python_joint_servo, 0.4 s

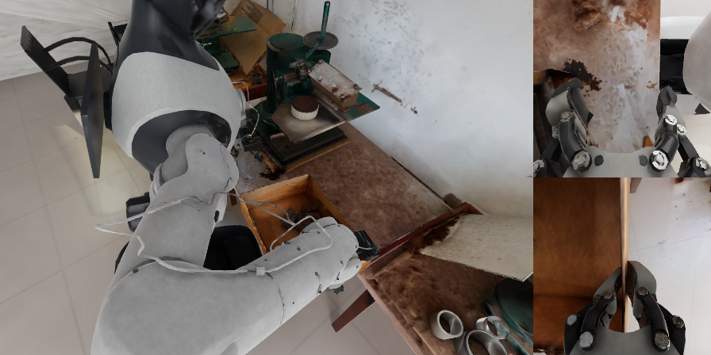R joints -45 27 26 -132 9 14 43, 250 -418 142, 25 5 -97, 9 -100 -3, 5. L joints 70 -23 -28 -138 58 -17 -40, 171 90 81, 7 -58 -81, -100 -9 -2, 88. Camera 22 -578 822, 20 61 -77, 95 -32 0
right.servo_j([-0.787, 0.470, 0.450, -2.301, 0.160, 0.241, 0.747])
right.gripper.move(0.005)
left.servo_j([1.221, -0.398, -0.493, -2.403, 1.013, -0.299, -0.702])
left.gripper.move(0.088)

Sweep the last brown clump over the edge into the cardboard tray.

right.servo_j([-0.845, 0.160, 0.558, -2.267, 0.061, 0.479, 0.842])
right.gripper.move(0.000)
left.gripper.move(0.089)
